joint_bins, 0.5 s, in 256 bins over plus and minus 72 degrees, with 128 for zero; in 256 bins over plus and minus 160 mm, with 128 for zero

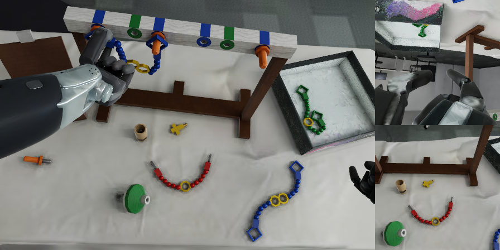R joints -33 -113 56 -98 84 13 -48, 316 -400 196, 81 18 -56, -27 96 -8, 22, tips 9 18 126, 9 72 143, -2 35 87, -18 32 83, -36 29 82. L joints -141 46 -127 -87 -133 -29 25, 507 110 328, 98 -10 -16, -14 19 -97, 13, tips -8 15 126, -4 60 142, 4 34 85, 21 31 80, 37 31 78. Camera 154 1 757, 40 -7 -91, -1 -100 7

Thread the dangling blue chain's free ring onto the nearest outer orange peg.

128 128 128 128 128 128 128 74 128 128 128 128 128 128 128 128 128 128 128 128 128 128 128 128 128 128 128 128 128 128 92 128 125 128 127 133 129 128 128 128 128 128 128 128 128 128
